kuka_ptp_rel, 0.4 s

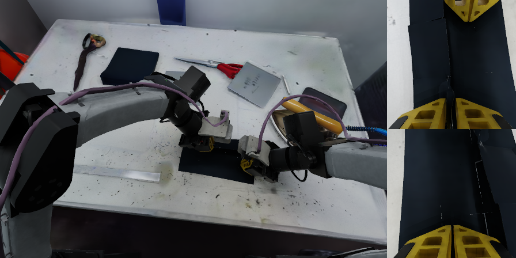R joints 12 95 35 -9 -38 -58, 261 -149 14, 14 66 -74, 98 -22 0, 2. L joints -39 125 91 -40 31 59, 308 -49 41, -15 -54 -83, -97 23 2, 9. Camera 51 -10 600, 48 1 -88, 2 -100 0

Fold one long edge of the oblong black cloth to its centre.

R: PTP_REL {A1 -3.19, A2 -3.52, A3 1.48, A4 -7.15, A5 -1.11, A6 -3.67}
R: GRIP(1.2)
L: PTP_REL {A1 0.11, A2 0.41, A3 -0.63, A4 0.82, A5 0.37, A6 0.44}
L: GRIP(24.9)
